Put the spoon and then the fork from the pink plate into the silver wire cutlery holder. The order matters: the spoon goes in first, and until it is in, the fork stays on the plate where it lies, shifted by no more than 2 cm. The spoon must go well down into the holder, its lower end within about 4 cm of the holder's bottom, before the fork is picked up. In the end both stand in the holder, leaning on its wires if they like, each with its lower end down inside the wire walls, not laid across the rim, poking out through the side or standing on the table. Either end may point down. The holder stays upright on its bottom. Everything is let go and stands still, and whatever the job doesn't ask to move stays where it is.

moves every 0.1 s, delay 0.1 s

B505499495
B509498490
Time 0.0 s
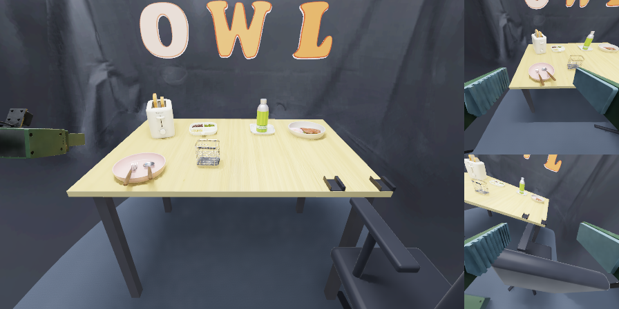C529 R620547299501534594595469510086e688559201 L409550354499537593600503500086e348569315 E500528

R500502500 L499502501 B514498486
B517497484
B518497482
B518496482
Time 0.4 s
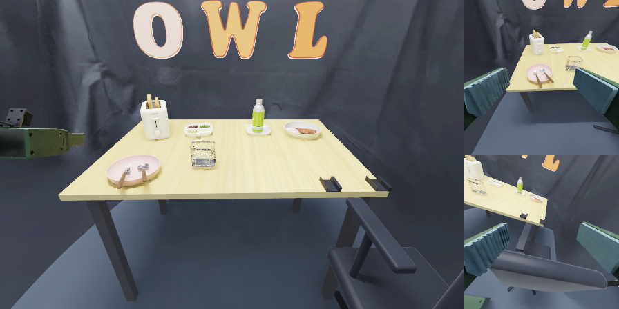C528 R619544303503534594595469508086e685555204 L410546362501538593600503498086e348565322 E500528

B518496482
B518496482
B518496482
B518496482
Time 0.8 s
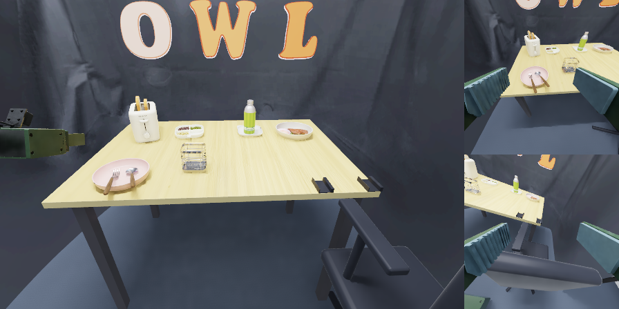C528 R616546301500534594594469511086e685557204 L405548355498538593600503501086e344568313 E500528

B518496482
B518496482
B518496482
B518496482
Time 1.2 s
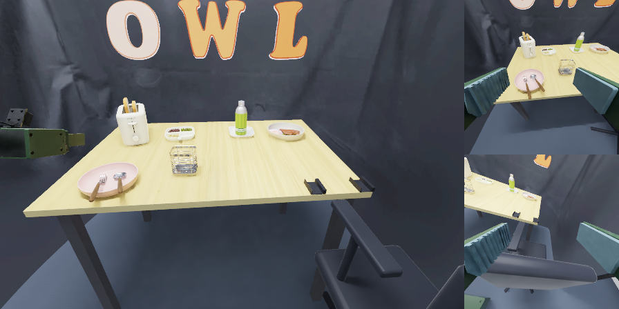C528 R618548299502534594595469509086e684559200 L408550357500538593600503499086e346569317 E500528

B518496482
B518496482
B518496482
B518496482
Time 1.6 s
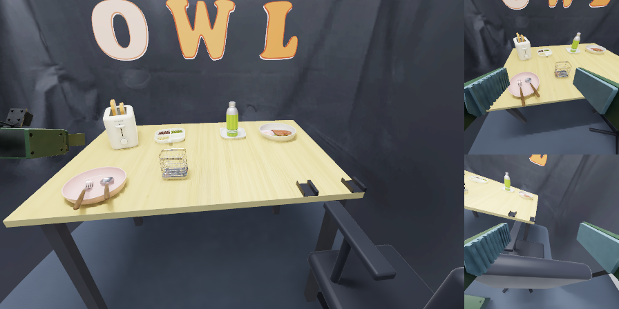C529 R622542302501534594594469510086e690554204 L411545357499538593600503500086e350564316 E500528

B518496482
B518497482
B514497487
B509498492
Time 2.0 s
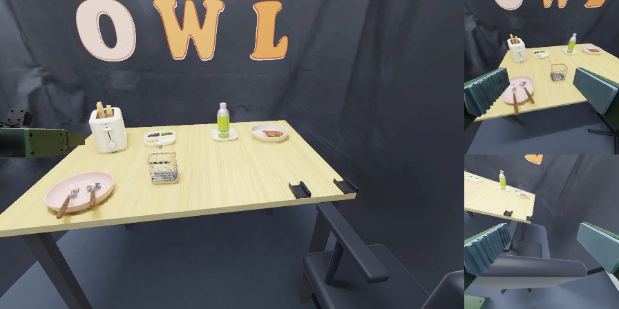C529 R620549306502534594595469510086e687560208 L410551363499538593600503499086e348571321 E500528

hold
hold
hold
hold
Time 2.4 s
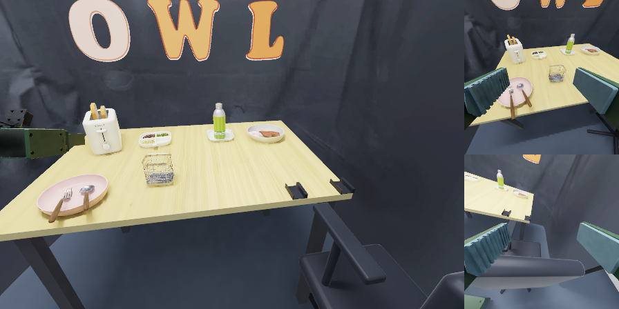C529 R619546301501534594595469510086e687558203 L409549357499538593600503500086e347569316 E500528

hold
L499505503499498499500e499502499
L494519511496493498500e497506497
L489538520494488496500e495512494
L484555525493483495500e492517490
L478568525492480496500e492518489
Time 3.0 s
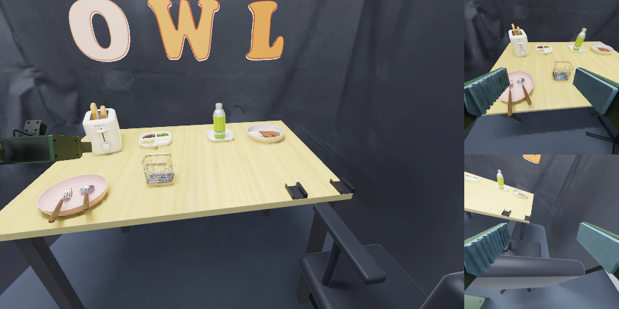C529 R619546301501534594595469510086e687558203 L406560363489544589599498513086e346572315 E500528

L474574521493480498500e492520488
L473575515495482500500e492519488
L474569508496484502500e493516489
L479555503497488502500e496513492
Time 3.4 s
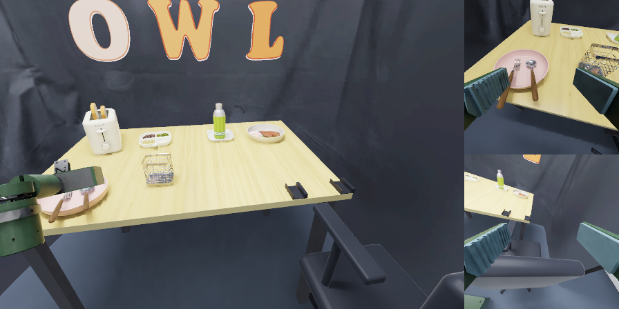C529 R619546301501534594595469510086e687558203 L394594372464552577590498544086e342580310 E500528

L487532501499494501500e497508494
L495512500e498503497
L499503500
hold
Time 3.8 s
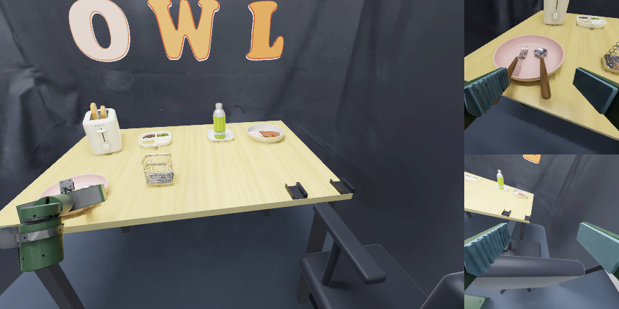C529 R619546301501534594595469510086e687558203 L391603373459552575588500548086e341582308 E500528

hold
hold
L499505502500498500460
L499511505500496500460
L500513506500496500470
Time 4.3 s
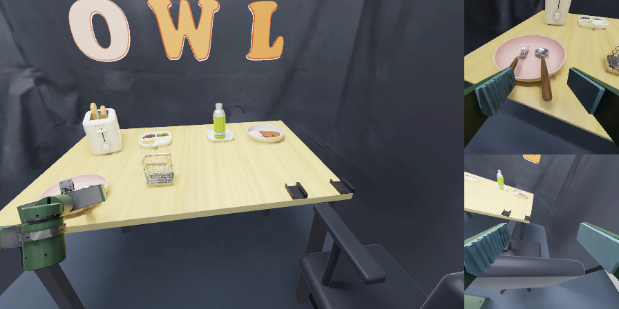C529 R619546301501534594595469510086e687558203 L390604374457552574586499551061e341583308 E500528

L500513505499497501488
L500512505499497501494
L500508504
L499508503e498497500
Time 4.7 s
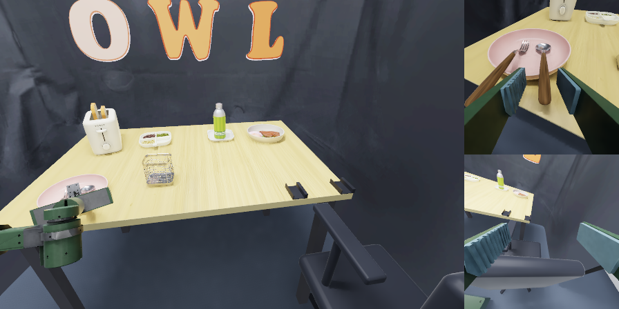C529 R619546301501534594595469510086e687558203 L390609376453553571584500555041e344585309 E500528

L498511504e496497497
L498513504
L497512504
L498506502500500500460
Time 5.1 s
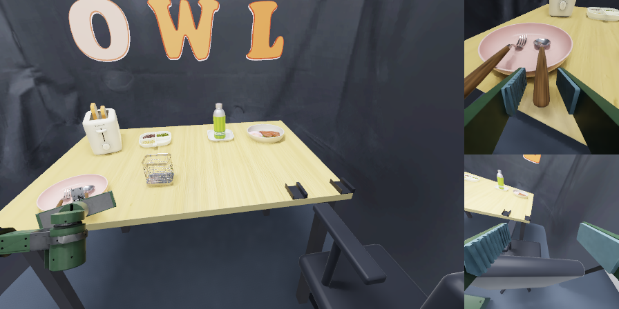C529 R619546301501534594595469510086e687558203 L390614378453553571584500555040e343585309 E500528

L499501500500500500460
L500500500500500500476
L500500500500500500485
L500500500500500500485
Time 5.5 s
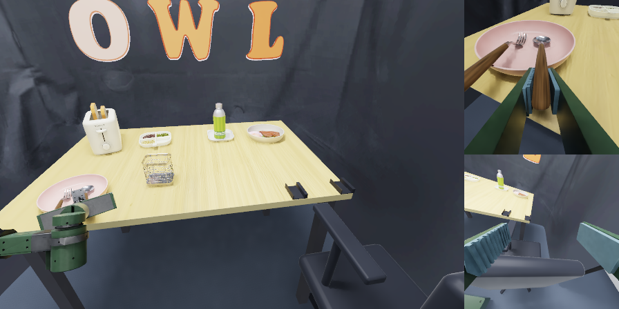C529 R619546301501534594595469510086e687558203 L389615378453553571584500555016e343585309 E500528

L500500500500500500485
L500495500
L500488500
L500486500
L500486500
L500486500
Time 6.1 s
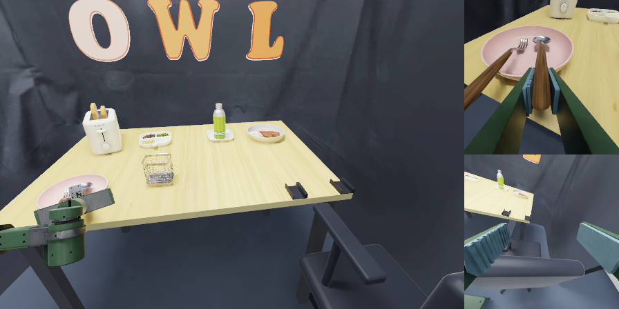C529 R619546301501534594595469510086e687558203 L389611378453553571583500555016e343584309 E500528

L500487500
L500487500
L501486501
L500486501e500485503
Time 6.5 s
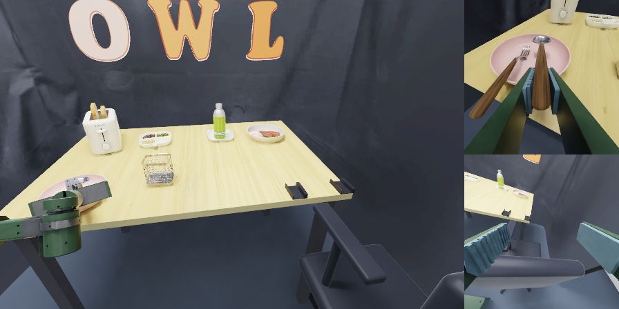C529 R619546301501534594595469510086e687558203 L389605378453553571583500555016e343580310 E500528

L500486500e499484503
L500485500
L500486500
L500493500
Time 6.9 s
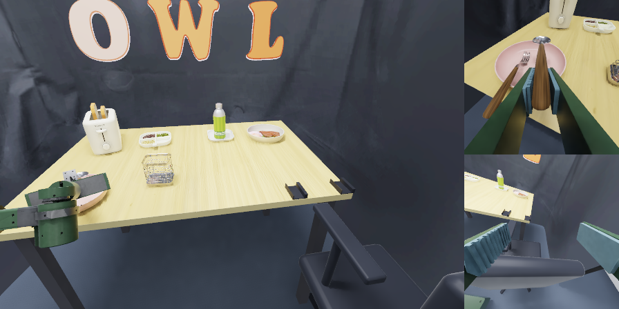C529 R619546301501534594595469510086e687558203 L389599378453553571583500555016e343576312 E500528

hold
hold
hold
L503496504e504499504
L513487515496501499490e515494514
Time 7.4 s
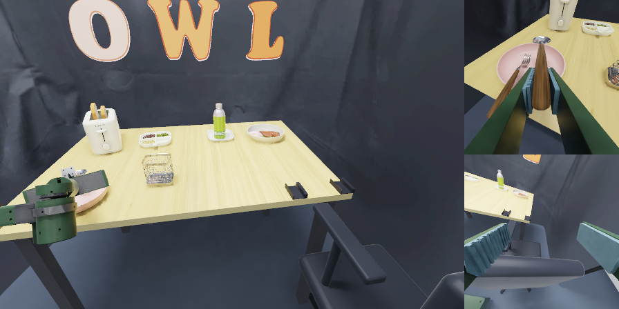C529 R619546301501534594594469510086e687558203 L389597378453553571583500555016e346574314 E500528

L528476526491504498490e528488526
L544466530487507496490e541481533
L558460528484511493490e550476536
L568458521482515490490e554473533
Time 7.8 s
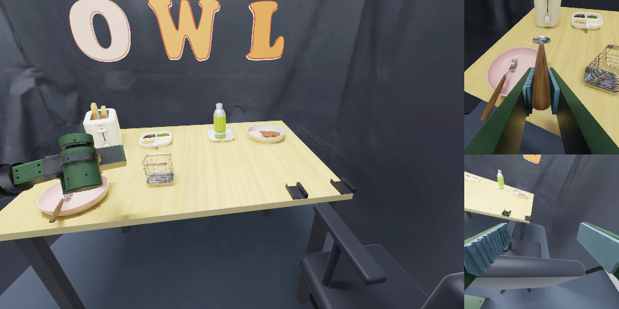C529 R619546301501534594595469510086e687558203 L407584390463568563589506545016e360567324 E500528

L576459511481519489490e556472528
L575463501483521489490e552474522
L561471495487518491490e541479514
L539483494492511495490e526487508
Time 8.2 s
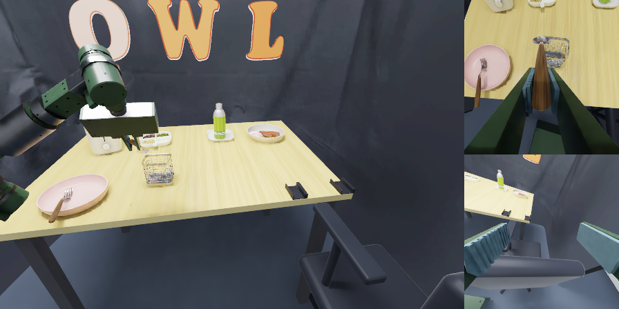C529 R619546301501534594595469510086e687558203 L433570391487585552598502520016e379558333 E500528

L514493497497504498490e509495503
L503498499
hold
hold
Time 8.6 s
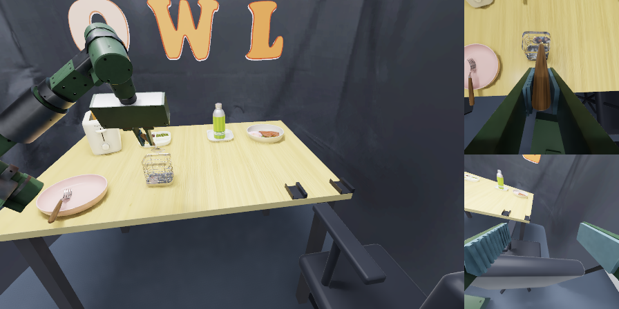C529 R619546301501534594595469510086e687558203 L441567389494587548599500513016e385555334 E500528

hold
L498502506497501499490
L496503511495501499490
L494502512494500499490
L495501512493501498490e498486498
L495502512493501498490e498484498
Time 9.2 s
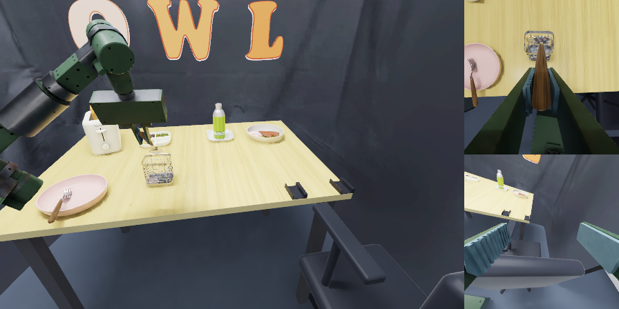C529 R619546301501534594595469510086e687558203 L438567393495591541599500512016e385553334 E500528

L496501507496500499490
L499502507495500499490
L499503511492500499490
L498503513490500499490
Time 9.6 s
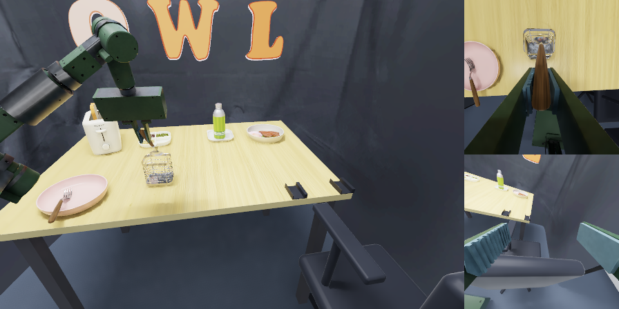C529 R619546301501534594594469510086e687558203 L436568398497595532599500512016e387548334 E500528

L499503511492500499490
L499505510493499498490e514487500
L499507510492500498490e518486500
L499507510491500499490
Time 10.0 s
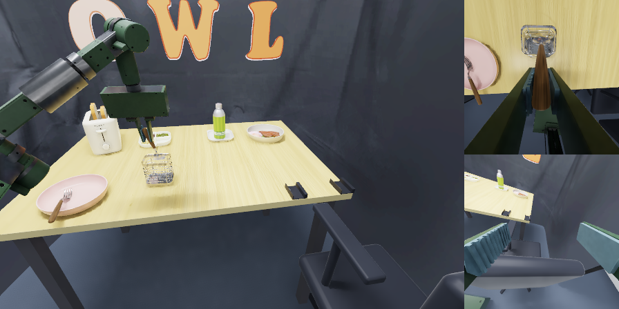C529 R619546301501534594595469510086e687558203 L436570402498598519599500512016e394543335 E500528

L499506510492499499490
L500508508494499499490
L500511507496500499490
L499512506496500499490
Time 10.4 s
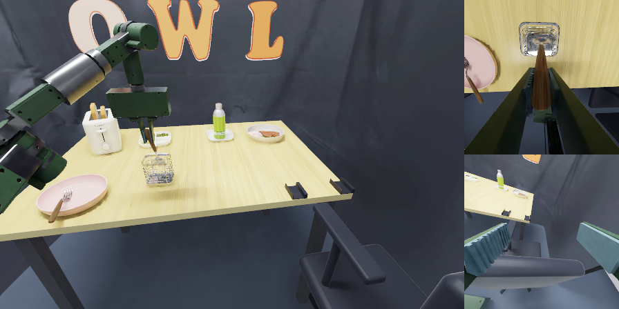C529 R619546301501534594595469510086e687558203 L436574406499600509599500512016e405539335 E500528

L500511506495500499490
L500511505497500500490
L500512503498499500490
L500514503
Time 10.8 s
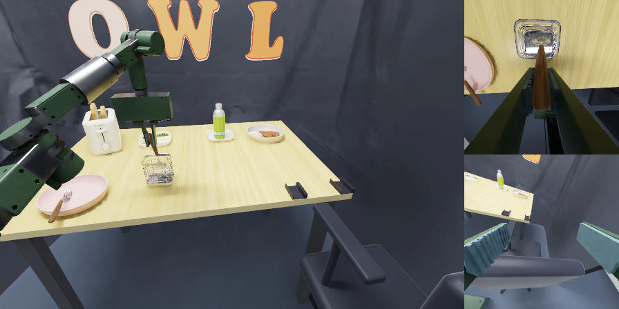C529 R619547301501534594595469510086e687558203 L435579409500600503599500512016e416539334 E500528

L499514504498500499490
L500512503e526499497
L501506501499499500521
L500502500499499500521e506499499
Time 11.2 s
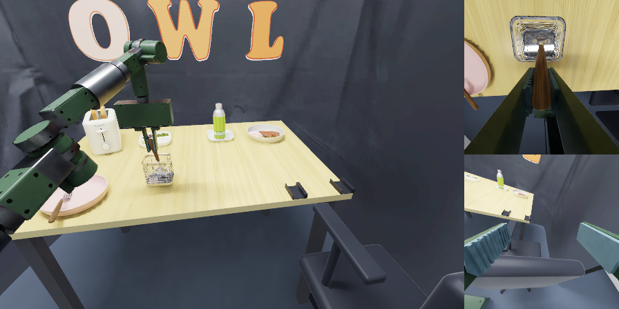C529 R619547301501534594595469510086e687558203 L435584410500600501599499512023e421540334 E500528

L501500500500500500512
hold
hold
hold
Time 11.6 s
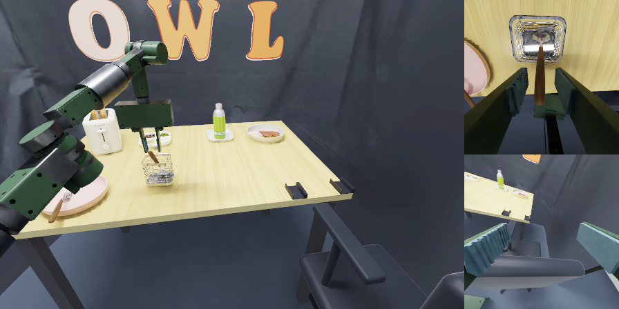C529 R619547301501534594595469510086e687558203 L435584410500600501599500512036e422540334 E500528

L500496502505498502519
L500494501507498503519
L497492499511498504505e444511501
L496489501516494505500e448508498
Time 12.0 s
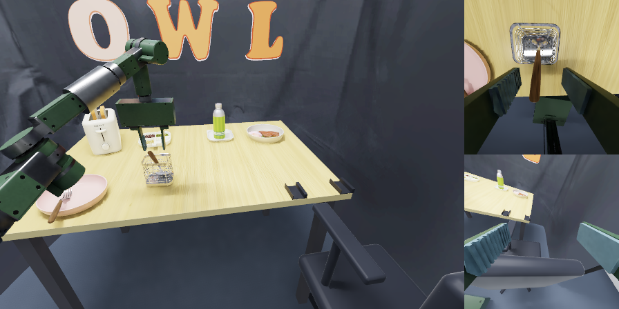C529 R619547301501534594595469510086e687558203 L437581410497600509599501514055e410543335 E500528

L498487501517495506500
L499492501509498503500
L499492501510498503500
L499488501516495505500
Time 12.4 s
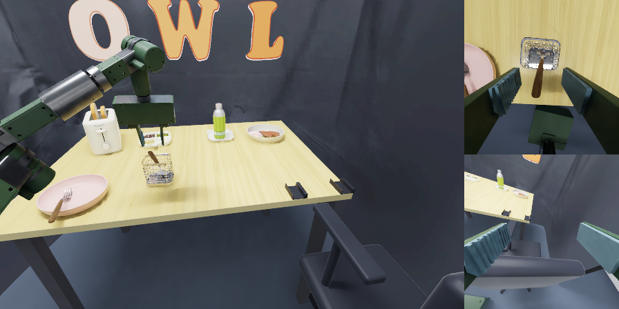C529 R619547301501534594595469510086e687558203 L436577411490595529598504521055e395546335 E500528

L497486501517494505500
L498486502517495505500
L500492501510498504500
L500498500
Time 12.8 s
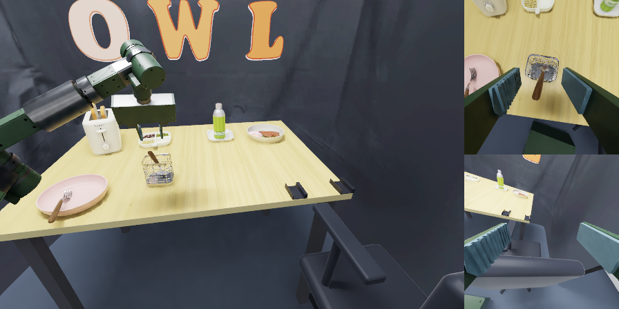C529 R619547301501534594595469510086e687558203 L436571411482585549596504529055e389548334 E500528

hold
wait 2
L497501500e498501500
L489504500501498501500e491505498
L477510499503497502500e481511496
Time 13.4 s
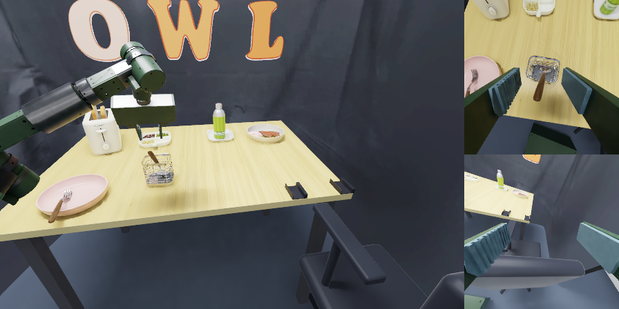C529 R619547301501534594595469510086e687558203 L435572411480584550595504530055e387549334 E500528

L467515497505496503500e470517493
L460519493507495504500e464520490
L454522489508495505500e458524485
L449525484508495505500e453526480
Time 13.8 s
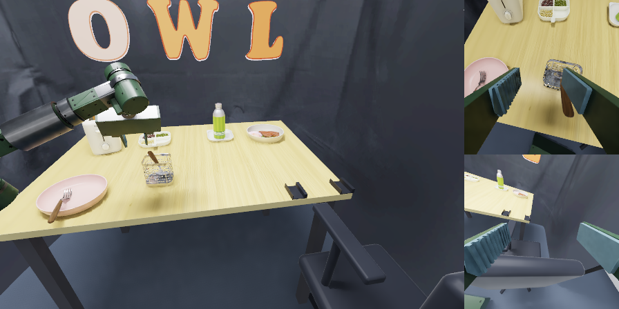C529 R619547301501534594595469510086e687558203 L420578410473578557593506536055e374556331 E500528

L449527478509496505500e451527475
L449527472509496505500e450527470
L451526465509496504500e451525465
L455526460508497503500e453523460
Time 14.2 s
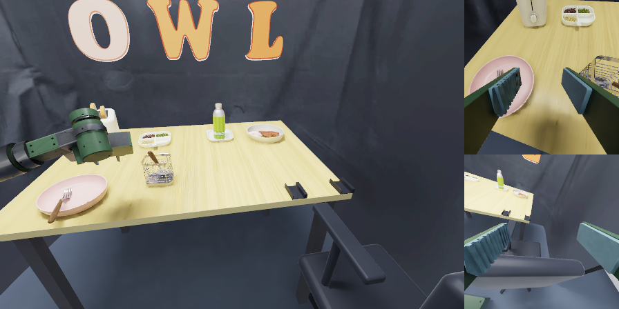C529 R619546301501534594594469510086e687558203 L398589400465567565590506543055e353567320 E500528

L462524457508499503500e457520458
L466521454507499502500e460517456
L473517452507500502500e466513457
L479513454506500501500e471510459
